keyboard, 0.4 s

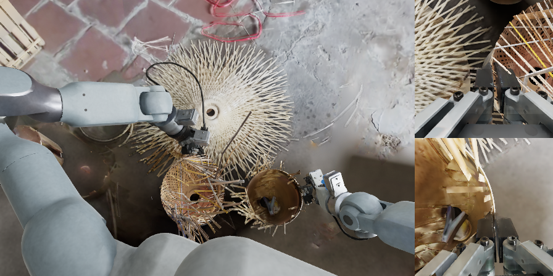R 319 1019 182, -22 91 36, 92 6 39, 3. L -13 964 277, 43 87 -25, -20 -18 -96, 4. Camera 1187, 0 94 34, 100 0 0

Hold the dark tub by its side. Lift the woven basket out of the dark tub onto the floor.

R> f2 s1 x3 L> x4
